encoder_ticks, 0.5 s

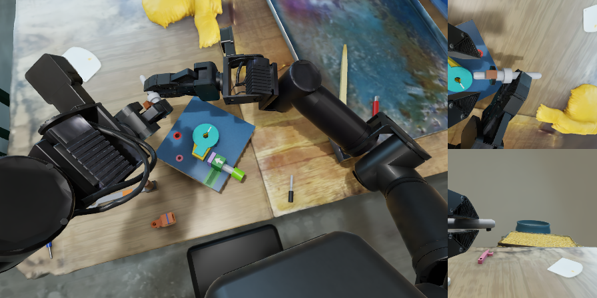R joints 132 -155 -137 -87 -140 37 -24, 520 124 211, 25 95 -18, 2 -19 -98, 14. L joints 3 151 23 -144 -158 -13 22, 423 119 246, 55 -21 -81, 26 -88 40, 46. Camera 170 38 709, 31 -8 -95, -25 -97 0
3547,279,493,1056,453,2468,1779,14,2088,3763,2308,405,256,1904,2301,46

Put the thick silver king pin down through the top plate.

3547,279,493,1056,453,2468,1779,0,2124,3779,2322,410,260,1881,2287,31
